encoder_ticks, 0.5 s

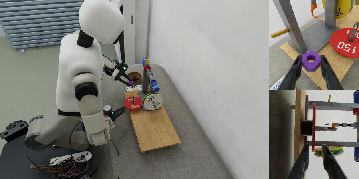R joints -17 -31 86 7 -86 -34 55, 154 -43 91, 87 49 1, -1 -1 100, 16. L joints -9 47 -39 -16 -24 -1 -1, 232 113 141, 68 -65 -35, -72 -68 -14, 26. Camera 41 -712 827, 19 73 -66, 97 -25 0
1852,1693,3027,2122,1075,1666,2675,16,1944,2587,1607,1871,1778,2031,2034,26

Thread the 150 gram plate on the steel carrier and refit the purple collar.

1854,1686,3033,2117,1071,1664,2683,16,1925,2568,1597,1868,1780,2015,2050,0
